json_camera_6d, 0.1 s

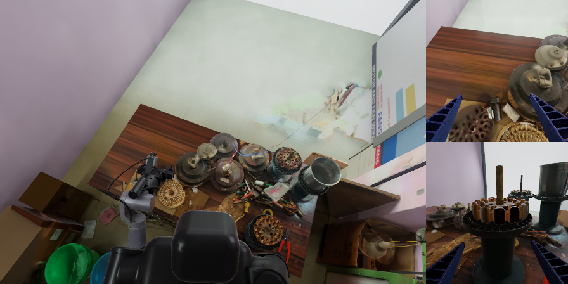R 240 496 996, 0 -92 39, 100 1 2, 102. L -258 110 1117, 13 -46 88, 98 18 -5, 103. Camera 1267, 2 -44 -90
{"right": {"position": [0.240, 0.496, 0.996], "rotation": [0.020, -0.389, -0.921, 1.000, 0.011, 0.018], "gripper": 0.102}, "left": {"position": [-0.258, 0.110, 1.117], "rotation": [0.133, -0.871, -0.473, 0.983, 0.178, -0.051], "gripper": 0.103}}

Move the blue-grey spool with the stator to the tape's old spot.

{"done": true}
